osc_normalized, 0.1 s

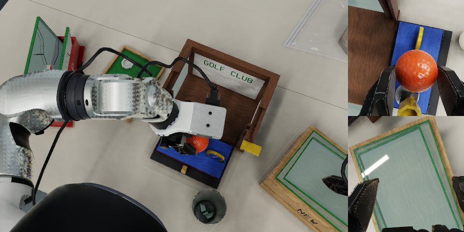R 343 -235 114, 15 45 -88, 84 -53 -13, 82. L 280 15 86, 13 -49 -86, -97 -26 0, 42. Camera 99 -34 681, 32 17 -93, 46 -89 0

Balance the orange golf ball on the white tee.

[0.002, -0.001, 0.003, -0.004, -0.001, 0.001, -1.00, 0.000, 0.000, 0.000, 0.000, 0.000, 0.000, 0.24]
